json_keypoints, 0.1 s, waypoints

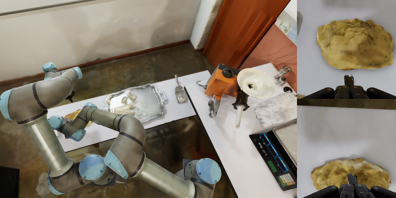R 291 541 141, 25 9 -96, -34 94 0, 0. L 498 619 141, -28 -16 -95, -47 88 -1, 0. Camera -87 11 1283, 47 1 -88, 3 -100 0
{"right": {"points": [260.6, 530.3, 256.1, 294.5, 532.0, 140.6, 287.7, 550.8, 140.6]}, "left": {"points": [531.5, 637.3, 254.1, 492.9, 627.4, 140.5, 502.2, 609.7, 140.6]}}

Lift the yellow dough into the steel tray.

{"right": {"points": [254.9, 538.3, 251.8, 287.9, 539.1, 136.0, 281.0, 557.8, 135.9]}, "left": {"points": [531.0, 637.4, 253.9, 492.6, 627.4, 140.2, 502.0, 609.8, 140.3]}}
